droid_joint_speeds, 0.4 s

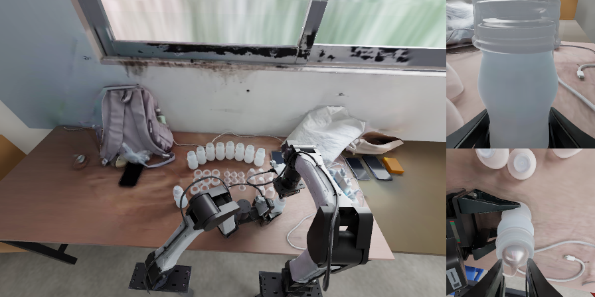R joints 2 93 80 -78 0 -17, 278 -217 142, -2 0 -100, 34 -94 -1, 22. L joints -53 137 49 82 17 1, 273 -210 35, 34 -94 -9, -94 -34 0, 50. Camera -87 -3 799, 67 4 -74, 6 -100 0

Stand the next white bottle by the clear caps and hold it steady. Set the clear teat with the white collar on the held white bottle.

[0.01, 0.00, 0.00, 0.00, 0.02, -0.80, 0.76, 0.00, 0.00, 0.00, 0.00, 0.00, 0.00, 0.92]
